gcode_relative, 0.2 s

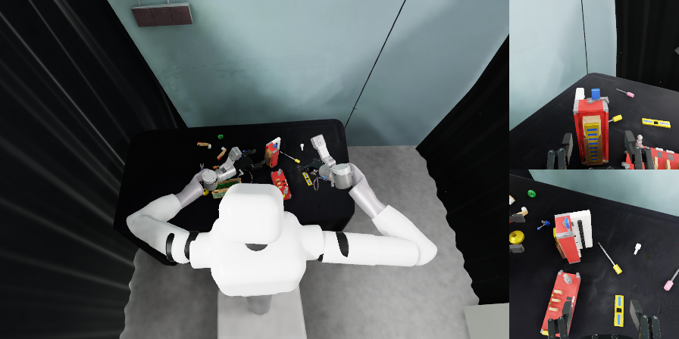R 416 -229 223, 62 31 -72, 45 -89 0, 72. L 485 -11 167, 56 -81 -18, -82 -57 -2, 68. Camera -193 4 1278, 48 0 -88, 0 -100 0

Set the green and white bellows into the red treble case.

T2 G91 G1 X-7.0 Y5.0 Z14.9 A1.3 B0.4 C0.1 S72.4
